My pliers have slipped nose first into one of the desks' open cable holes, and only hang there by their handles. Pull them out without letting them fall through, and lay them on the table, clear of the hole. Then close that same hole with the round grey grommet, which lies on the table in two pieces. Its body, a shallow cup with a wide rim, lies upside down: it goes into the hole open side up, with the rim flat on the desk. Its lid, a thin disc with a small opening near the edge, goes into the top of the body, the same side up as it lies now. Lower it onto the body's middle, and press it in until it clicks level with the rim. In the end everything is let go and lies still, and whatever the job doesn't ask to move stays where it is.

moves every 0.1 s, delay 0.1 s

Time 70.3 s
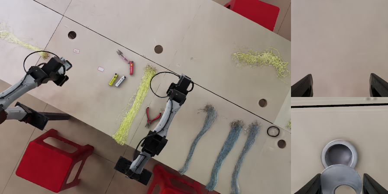C585 R550865291516596524588498452047 L388860311516597518574500433065

R502534504493500504490
R501530503494500504490
R500528500494500503490
R500527501495500503490
R500529500495500503490
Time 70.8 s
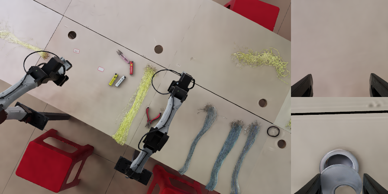C585 R552869294515596522588498452047 L388860311516597518574500433065

R498532498495500503490
R497534497494500503490
R497532497495500503490
R498531496495500503490
R498529497495500502490
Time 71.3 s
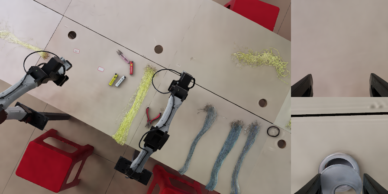C585 R552871294514597521588498452047 L388860311516597518574500433065

R498527497496500502490
R498527497496500502490
R498528497496500503490
R497526496495500503490
R497520495496500502490
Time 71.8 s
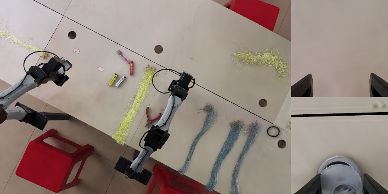C585 R552876294513597519588498452047 L388860311516597518574500433065

R498508497
hold
hold
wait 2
R500499499500500500514
R500499499500500500511
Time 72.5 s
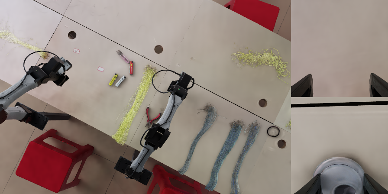C585 R551878294512598518588498452048 L388860311516597518574500433065

R500499499500500500509
R499499498
R499499498
R499499498
R499495498
R499492498
R499488500
R500485502
R500484503500500500483
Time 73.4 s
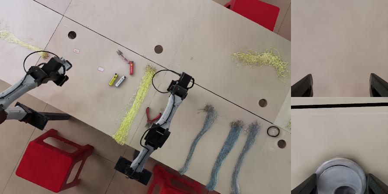C585 R551877293511598516588498452057 L388860311516597518574500433065

R502486506502500499483
R502493504501500499460
R502496504501500499465
R503500504501500499480
R503503504
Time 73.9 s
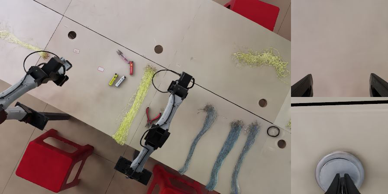C585 R551875293511598516588498452001 L388860311516597518574500433065

R504505504
R503506504501500499505
R502508503501500499505
R501510502500500500505
R499515498497500501505
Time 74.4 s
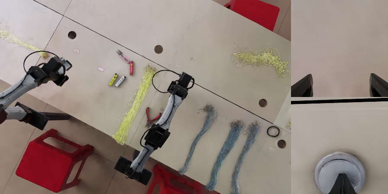C585 R551878293511598516588498452001 L388860311516597518574500433065

R498519494495500502505
R495526490493500504505
R493531486491500505505
R492535484490500506505
R491536484490500506505
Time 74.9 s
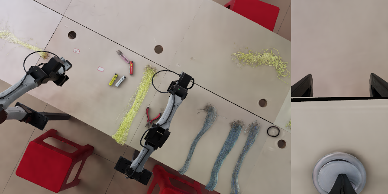C585 R551878293511598515588498452001 L388860311516597518574500433065

R490537482489500506505
R489540481488500507505
R488542479487500507505
R487544477486500507505
R486546476486500508505
R486549474485500508505
R486549473484500509505
R486549474485500508505
R486549474485500508505
R486549474485500508505
R486549473485500508505
R486549474485500508505
R485549474485500508505
R485549474485500509505
R486549473485500508505
R492534483490500505505
R497519494495500503505
R501506501499500500505
R505494509503500498505
R504486508503500498505
R504478505502500499505
R502474503502500498517
R501473500503500498516
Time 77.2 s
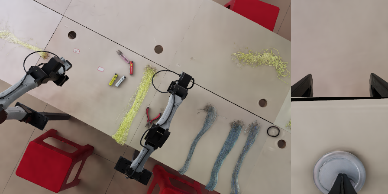C585 R551875293511598516588498452009 L388860311516597518574500433066

R498476496502500499526
R497472493502500499518
R497466495504500498527
R497464495505500497518
R497465495505500497527
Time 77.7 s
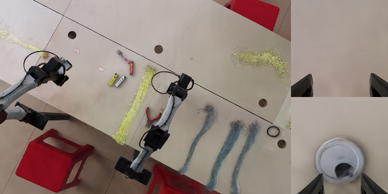C585 R548873289510599513588498452052 L388860311516597518574500433066

R498467497505500497518
R501473501505500497509
R503477504505500497500
R503481505505500497500
R503482505504500497500
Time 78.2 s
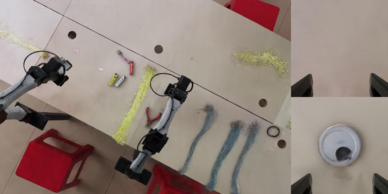C585 R547869287510599514588498452069 L388860311516597518574500433066

R503481505505500497500
R504480506505500497500
R504481506505500497500
R503486505504500498500
R503493504
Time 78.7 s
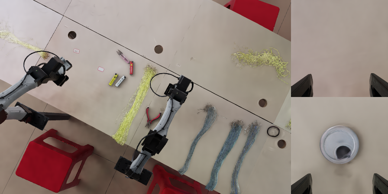C585 R548865287512598517588498452069 L388860311516597518574500433066

R502498503
R501499503
R501499503
R501500502
R500502500
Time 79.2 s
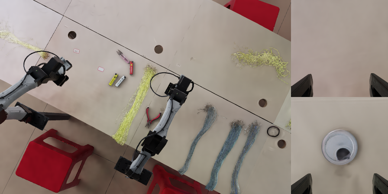C585 R548864288513597518588498452069 L388860311516597518574500433066

R499504499
R499504499
R499504499
R499504499
R499504499
R499504499
R499503499
R499503499
R499503499
R499503499
R500503499
R500503499
R500503499
R499503499
R499503499
R499503499
R500503499
R500503499
R500503499
R499503499
R499502499
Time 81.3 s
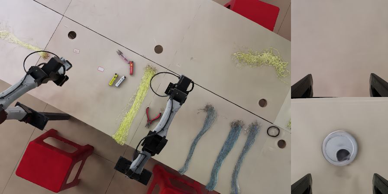C585 R548864288513597518588498452069 L388860311516597518574500433066

done
